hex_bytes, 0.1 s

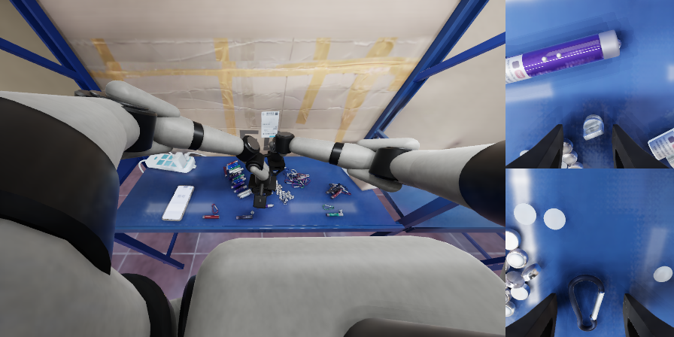R 103 520 467, 0 100 0, -5 0 100, 42. L 37 516 331, 1 100 0, -99 1 15, 31. Base. Camera 532, 0 73 68, 100 0 0

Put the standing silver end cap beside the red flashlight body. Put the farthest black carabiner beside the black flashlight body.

80480A7EC7FA809807DC5804802805800800800F73800800800
